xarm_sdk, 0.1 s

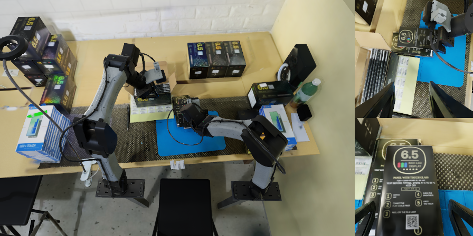R 352 -16 50, 68 13 -72, 19 -98 1, 98. L 362 151 235, 16 -51 -84, -95 -30 1, 47. Camera -139 45 948, 47 1 -89, 2 -100 0
right.set_servo_cartesian([351.9, -15.8, 49.8, 179.4, -44.1, 11.2])
right.set_gripper_position(844)
left.set_servo_cartesian([362.3, 151.2, 235.1, 179.6, -32.4, -72.1])
left.set_gripper_position(403)

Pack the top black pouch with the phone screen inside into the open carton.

right.set_servo_cartesian([357.9, -10.6, 59.9, 180.7, -45.3, 9.9])
right.set_gripper_position(850)
left.set_servo_cartesian([362.3, 151.2, 235.2, 179.6, -32.4, -72.1])
left.set_gripper_position(395)
